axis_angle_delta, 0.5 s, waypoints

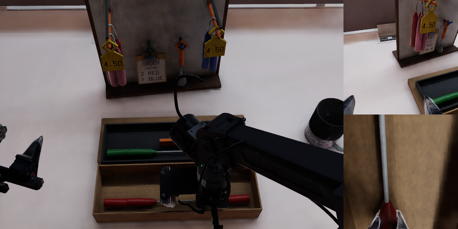R 286 -67 18, 0 0 -100, 100 4 0, 15. L 310 265 217, 93 -24 -26, -25 -97 0, 64. Camera 4 -1 721, 58 2 -82, 2 -100 -1

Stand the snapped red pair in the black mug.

right position: -0.5 3.0 14.9; rotation: 0.01 -1.00 0.01 24.1; gripper: 0.0
left position: 0.0 0.0 0.0; rotation: -0.22 0.58 0.78 0.1
